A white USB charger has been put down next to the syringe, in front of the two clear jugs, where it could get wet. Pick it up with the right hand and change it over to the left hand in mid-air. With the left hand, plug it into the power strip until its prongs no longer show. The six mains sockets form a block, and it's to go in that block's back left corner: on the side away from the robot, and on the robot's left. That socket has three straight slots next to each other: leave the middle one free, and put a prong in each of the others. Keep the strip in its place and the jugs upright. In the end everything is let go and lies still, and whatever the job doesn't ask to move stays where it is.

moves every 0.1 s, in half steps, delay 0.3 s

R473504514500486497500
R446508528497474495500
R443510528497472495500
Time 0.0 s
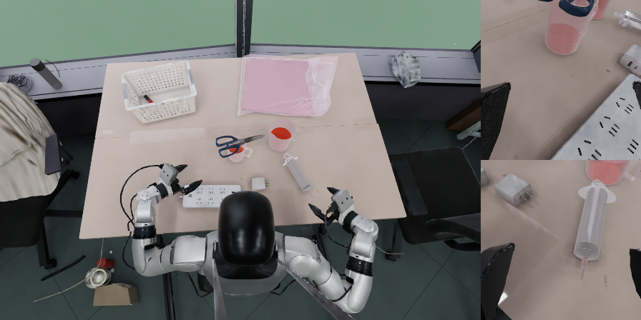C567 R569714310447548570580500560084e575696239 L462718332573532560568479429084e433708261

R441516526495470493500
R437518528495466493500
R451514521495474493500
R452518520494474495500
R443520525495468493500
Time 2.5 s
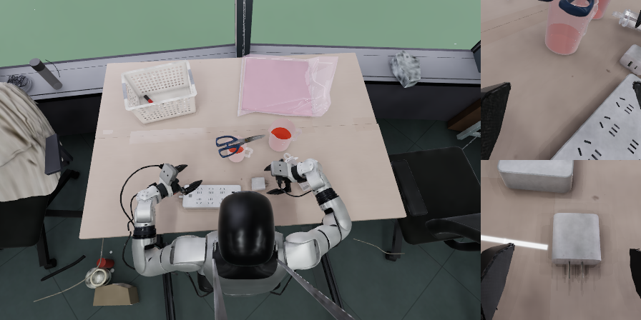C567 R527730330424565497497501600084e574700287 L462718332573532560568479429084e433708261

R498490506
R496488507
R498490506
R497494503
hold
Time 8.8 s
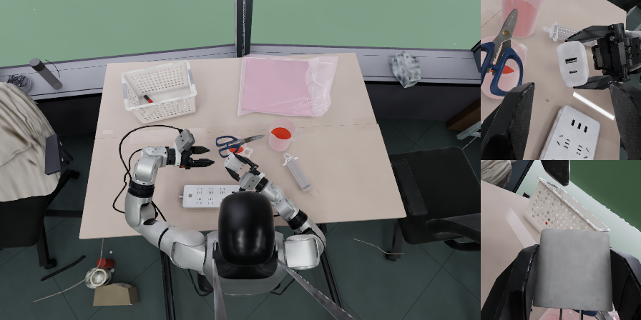C567 R495702338423489563558447562047e559718278 L479692336589541519535464413051e430687290

R485478503521508515490 L515496504497508500500
R487480503521508512490 L515496504497508500500
R490484499516506508490 L509496505
R493484496512500505490 L503496505
R495482493507498504490 L500494503
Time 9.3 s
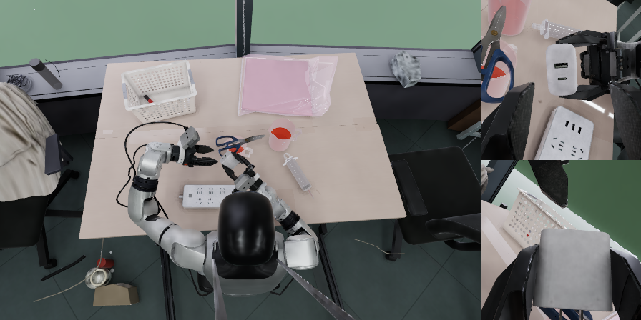C567 R492701339430475567567445550047e554720277 L483692337590542511529460413051e432686294

R495482493507498504490 L500490503
R495482493506498502490 L500490503
R495482493505498504490 L500490503
R497486495505498504490 L500492503
R498492496 L500494503
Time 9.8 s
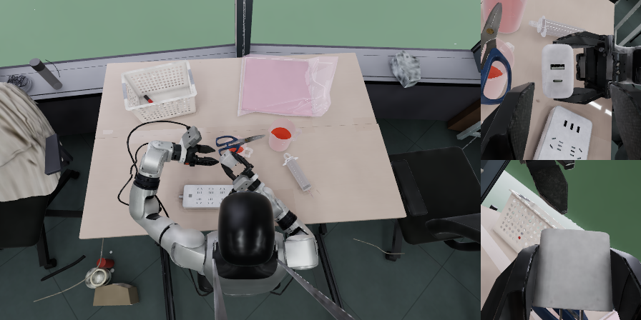C567 R492701340431472567569445547047e553721277 L483692337590542510529460413051e433686295

R498494499
hold
hold
hold
hold
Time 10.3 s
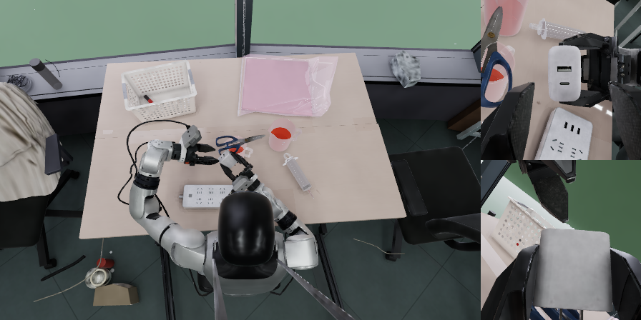C567 R491699339431469566569445547047e553721277 L483692337590542510529460413051e433686295

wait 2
L516514503
L530526504
L535532505
L527528505502500501500
L514518502
L513514500502500501494
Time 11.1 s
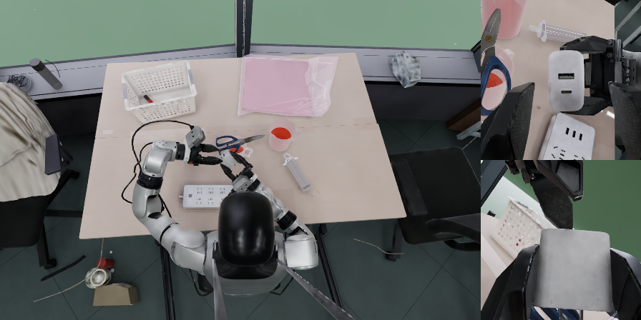C567 R491699339431469566569445547047e553721277 L486694338591541510528460412051e434688296

L514512502502500501494
L517512501
L516512500
L516512500
L514514499
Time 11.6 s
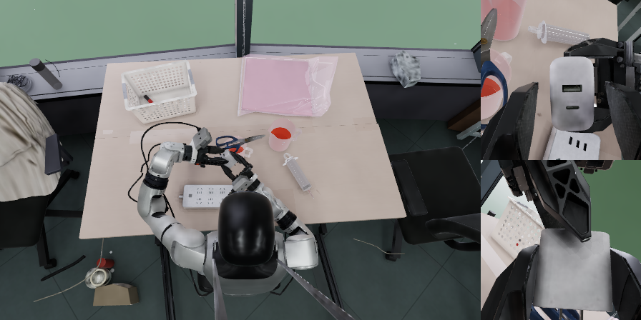C567 R491699339431469566569445547047e553721277 L491697339591541510528461412045e437691297

L513512500
L508510499497500503471
L504508498497500503471
L501506498499500502484
L501506498499500502489
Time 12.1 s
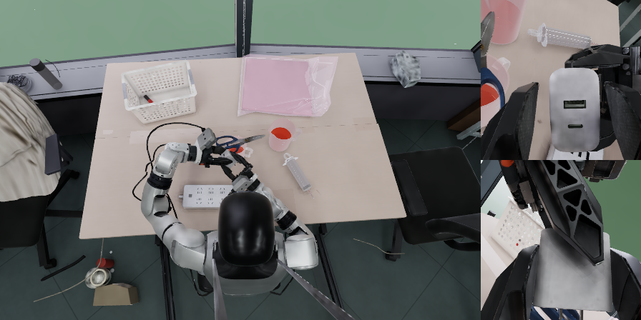C567 R491699339431469566569445547047e553721277 L494698339591541511528462412039e438692298

L501506498499500502489
L501506498499500502489
L500506497
L500506497
L500504497
L501504498
L501504498
L500504497
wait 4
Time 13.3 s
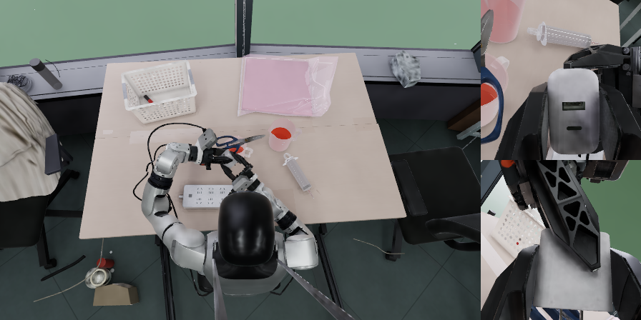C567 R491699339431470566569445547047e553721277 L494699339590541511528462412028e438692298

R500498497500498500519
R500498497500498500519
R500498500500500500513
R502508504 L500488506
R503508503 L500488506
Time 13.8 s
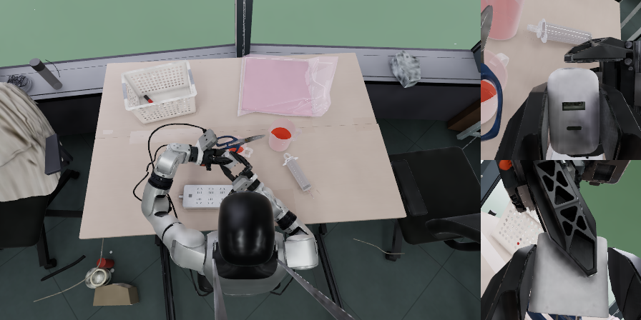C567 R491699339431469565569445547058e553721277 L494700338590542510528461412028e438693298

R502506501 L500490506
R502506501 L500494503
R509508492 L496494505
R518512484 L495494506
R527510471 L488494511
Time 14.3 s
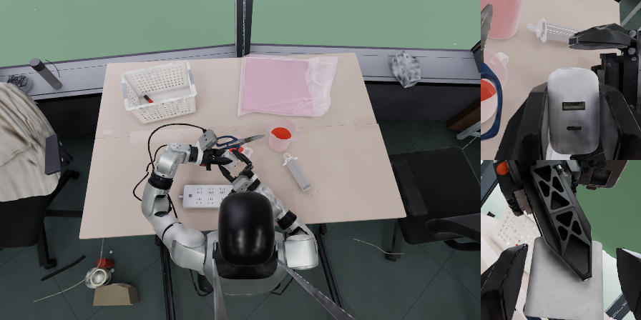C567 R491698339431469566569444546065e553721277 L494700339590542510528461412028e438692298

R531506466 L483498514
R524516452494490498519 L470502511504506514490
R512528442488482493519 L458506507508514528490
R490538437482476490510 L455516494510518532490
R472542437481474489500 L459526484507518532490
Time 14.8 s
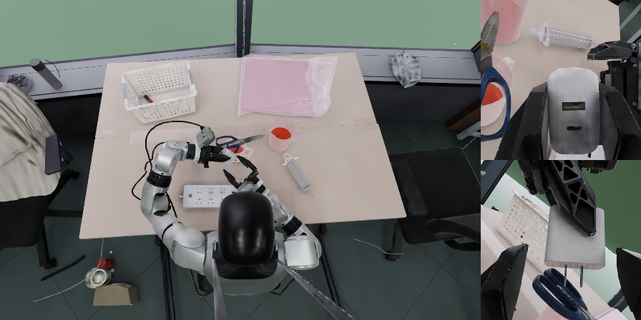C567 R497703333430473566568445549073e558720271 L491698341590542510527463411028e437690298

R467540443482478490500 L467528477507516526490
R467548446481480489500 L469526474509516526490
R463552445481478489500 L469526471509516526490
R463552448482478487500 L469528471508514525490
R463560454480478486500 L466534466508516528490e476476469
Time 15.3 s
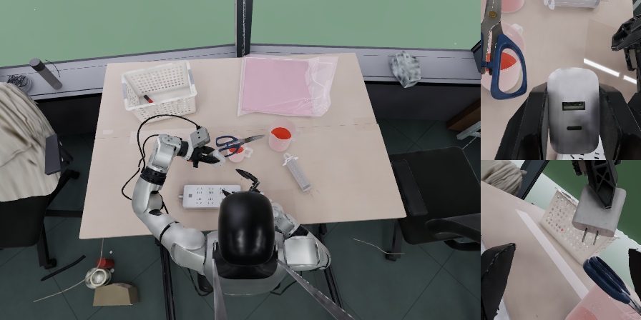C567 R494711322419486557555447565083e562719265 L483700339581559503523474406028e435683297

R465570455476476485500 L461542457510520532490e472472461
R474554468481482489500 L474532465506516521490
R487526481488490495500 L480536462506518521490
R495508491496496499500 L471544460509518526490
R497504495 L473536470508512522490
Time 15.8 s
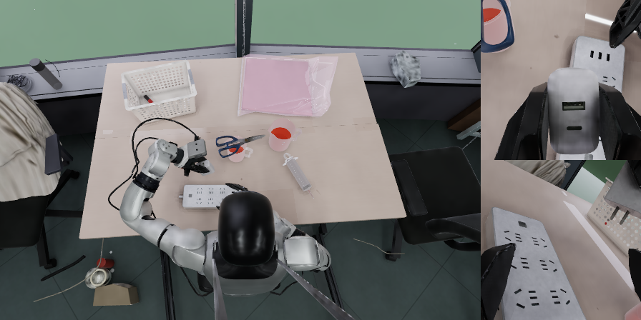C567 R487724313410503543537454580083e562719265 L474707330565576499514487402028e429679291

R497502495 L479536475509512521490
R497502495 L480536478507510519490
R498500496 L477542475506510521490
L481532482507508516490
L486530488505506512490e496490486
